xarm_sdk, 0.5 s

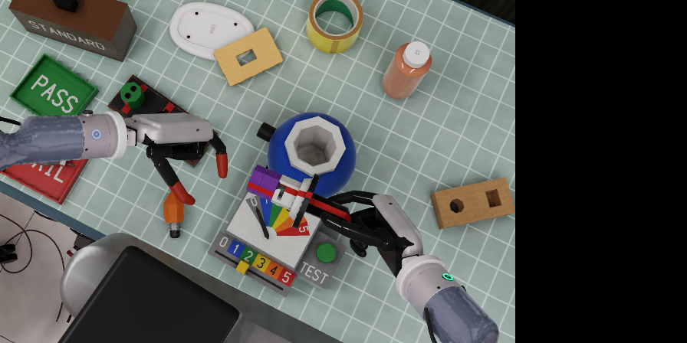R 391 -54 294, -5 100 2, 70 5 -71, 25, tips -12 73 144, -28 113 143, -27 76 81, -46 83 80, -63 89 75. L 355 114 235, -39 -87 -32, 90 -28 -33, 52, tips 14 57 146, 28 125 143, 26 80 79, 43 81 74, 61 89 69. Camera 230 -36 1109, 19 10 -98, 47 -88 0
right.set_servo_cartesian([390.8, -54.0, 294.3, -88.6, -44.4, 1.7])
right.set_gripper_position(211)
right.move_thumb(-12.5, 72.9, 144.3)
right.move_index(-28.1, 112.6, 142.6)
right.move_middle(-27.3, 76.4, 81.3)
right.move_ring(-45.9, 82.6, 79.6)
right.move_little(-63.5, 88.9, 74.8)
left.set_servo_cartesian([355.3, 114.0, 235.5, -134.6, 62.8, 114.8])
left.set_gripper_position(441)
left.move_thumb(13.7, 57.0, 145.6)
left.move_index(28.2, 125.2, 143.3)
left.move_middle(26.0, 79.6, 79.0)
left.move_ring(43.2, 81.5, 74.2)
left.move_little(61.1, 89.0, 69.1)

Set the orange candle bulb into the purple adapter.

right.set_servo_cartesian([390.7, -53.8, 294.4, -88.6, -44.4, 1.8])
right.set_gripper_position(0)
right.move_thumb(-12.5, 72.8, 144.3)
left.set_servo_cartesian([342.6, 134.3, 209.6, -161.2, 57.2, 77.3])
left.set_gripper_position(489)
left.move_thumb(13.7, 57.2, 145.5)
left.move_index(28.2, 125.0, 143.3)
